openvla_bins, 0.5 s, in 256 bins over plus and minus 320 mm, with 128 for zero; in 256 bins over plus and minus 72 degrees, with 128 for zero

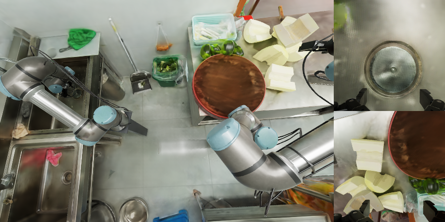R 622 -263 595, 15 -26 95, -99 -13 12, 87. L -921 -185 1334, 8 26 96, -20 95 -24, 87. Camera 980, -7 -25 -96

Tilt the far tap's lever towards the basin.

128 128 128 128 128 128 255 128 126 123 128 128 128 255
